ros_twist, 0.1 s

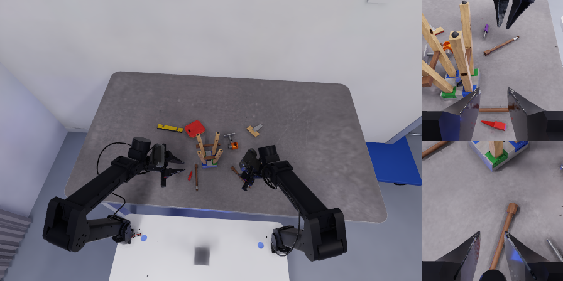R 264 -152 76, 25 52 -82, 87 -49 -5, 24. L 250 93 142, 16 -87 -47, -99 -13 -9, 28. Camera -108 -41 973, 50 3 -86, 5 -100 0

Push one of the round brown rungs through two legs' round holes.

right_twist: {linear: {x: -0.043, y: -0.048, z: -0.031}, angular: {x: 0.06, y: -0.09, z: -0.48}}
right_gripper: {position: 0.022}
left_twist: {linear: {x: -0.084, y: -0.115, z: 0.048}, angular: {x: 0.20, y: -0.04, z: -0.13}}
left_gripper: {position: 0.028}
